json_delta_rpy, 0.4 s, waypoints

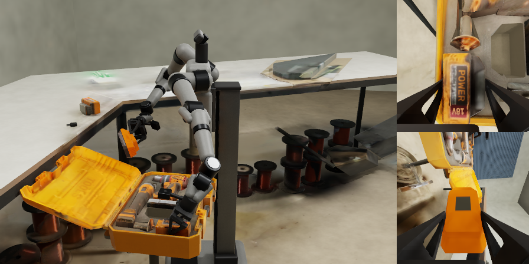R 357 96 983, 17 92 -35, 18 32 93, 70. L 142 718 887, 50 -8 -86, -17 -98 -1, 81. Base. Camera 73 2059 1728, -1 -94 -34, -100 1 0

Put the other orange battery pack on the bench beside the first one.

{"right": {"position": {"x": -0.2, "y": 0.0, "z": -0.1}, "grip": 0.33}, "left": {"position": {"x": 0.9, "y": -3.1, "z": -2.6}, "rotation": {"roll": -0.5, "pitch": -0.1, "yaw": -0.1}, "grip": 0.89}, "base": {"forward": 0.0, "left": 0.1, "turn_left": 0.0}}
